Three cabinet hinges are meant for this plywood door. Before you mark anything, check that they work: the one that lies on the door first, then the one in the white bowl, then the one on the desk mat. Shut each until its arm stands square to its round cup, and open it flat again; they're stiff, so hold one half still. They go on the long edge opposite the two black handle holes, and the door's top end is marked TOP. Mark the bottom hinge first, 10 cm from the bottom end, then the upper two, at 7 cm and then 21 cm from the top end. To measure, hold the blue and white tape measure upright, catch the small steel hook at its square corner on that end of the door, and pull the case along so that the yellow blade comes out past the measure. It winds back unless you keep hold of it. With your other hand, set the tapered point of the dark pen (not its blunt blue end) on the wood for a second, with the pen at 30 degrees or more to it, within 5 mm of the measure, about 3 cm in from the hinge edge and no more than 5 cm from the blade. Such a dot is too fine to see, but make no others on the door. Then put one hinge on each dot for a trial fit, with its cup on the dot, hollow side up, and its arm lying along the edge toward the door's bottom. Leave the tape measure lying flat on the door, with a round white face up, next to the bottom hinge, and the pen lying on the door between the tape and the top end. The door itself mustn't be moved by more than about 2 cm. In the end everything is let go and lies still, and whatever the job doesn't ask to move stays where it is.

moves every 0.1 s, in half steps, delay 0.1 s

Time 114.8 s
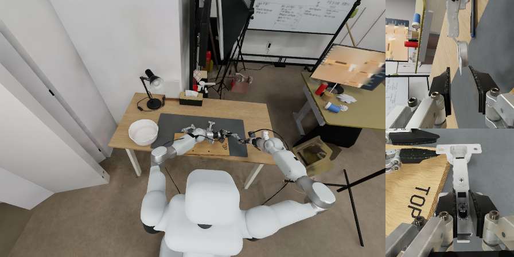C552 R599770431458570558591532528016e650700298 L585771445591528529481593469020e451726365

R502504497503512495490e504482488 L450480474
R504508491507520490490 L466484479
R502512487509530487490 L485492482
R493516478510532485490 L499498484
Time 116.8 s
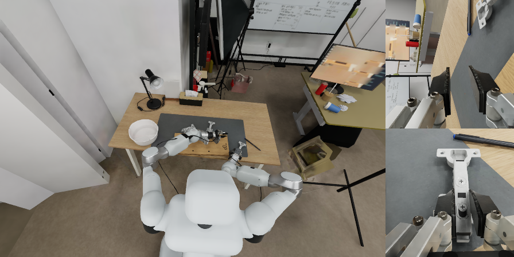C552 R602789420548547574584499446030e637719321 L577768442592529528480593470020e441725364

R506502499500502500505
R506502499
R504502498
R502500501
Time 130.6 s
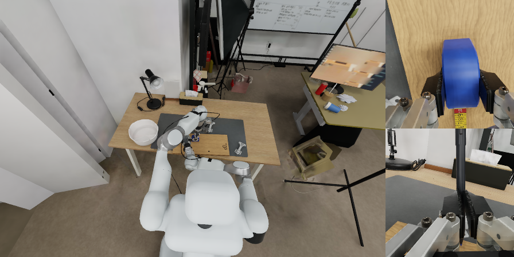C552 R490768458484500599597481516008e582740349 L512783441490599502497502400030e471685370

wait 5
R500506500
R500512500
R498516499
R497516498
R497514498
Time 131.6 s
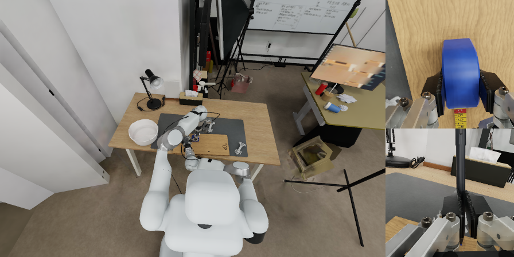C552 R490771458484500599597481515008e581741348 L512783441490599502497502400030e471685370

R498510499
R497506498e499514492
R496504499e500514490
hold
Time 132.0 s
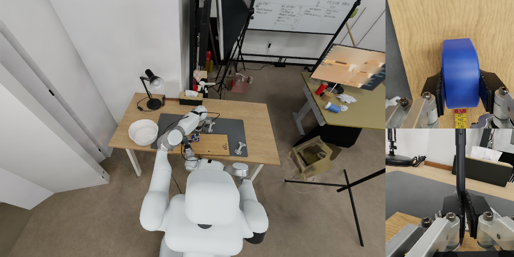C552 R490772458484499599597481516008e581743347 L512783441490599502497502400030e471685370

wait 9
R501504498
R501506498
R501506498
R501506498
R500506500
R500506500
R501504498
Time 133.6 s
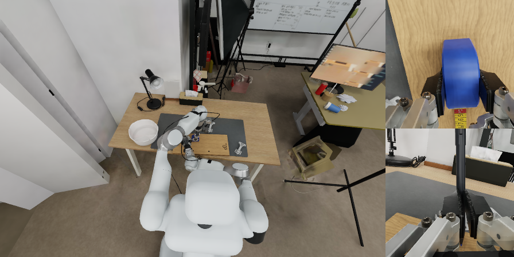C552 R490772458484499599597482515008e581744347 L512783441490599502497502400030e471685370

R500504497
R500506497
R501506498
R501504498
R500504497
R500504497
R500504497
R500504497
R501504498
R500504497
R500504497
R501504498
R500504497
R500504497
R500504497
R500504497
R501506498
R500506497
R500506497
R500508497
R500508497
R501506498
R501506498
R500508497
R500508497
R500506497
R500506497
R500508497
R501508498
R500506497
R500506497
R500506497
R500508497
R500508497
R500506497
R500496497
R500484497
R490476476497498498493 L486500500
R481468457498496496493 L470500501
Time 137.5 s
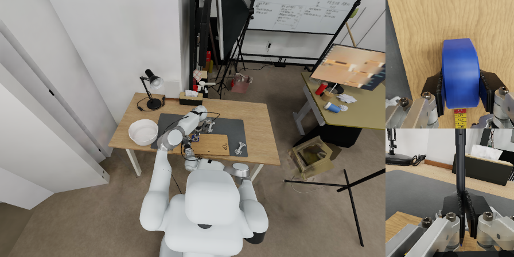C552 R490772456484502599597480516008e582744347 L512783441490599502497502400030e468684370

R461470423498492496493 L433498502
R452478398496490495493e517524480 L407498500
R443484384496488495493e512536472 L386498502
R448488383494490498493 L384500501
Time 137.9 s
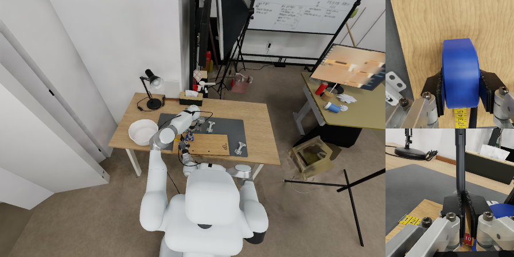C552 R482770438479507598594475522008e585746345 L495782443490600502497502400030e457681370

R450484391495490497493 L394498498
R452486395495490494493 L404498498
R463486425497492498493e491538471 L433486497
R472484453e494540467 L458476497
